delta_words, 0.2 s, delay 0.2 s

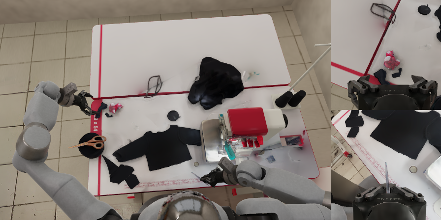R 159 1236 158, -51 86 4, 56 30 77, 7. L -381 1208 538, 46 87 21, 41 0 -91, 101. Camera 1326, -1 92 39, 100 1 0

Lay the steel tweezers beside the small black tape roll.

R left 76 up 6 away 59 tipaway 5 ccw 4 tipright 4 close 7 L right 0 open 1
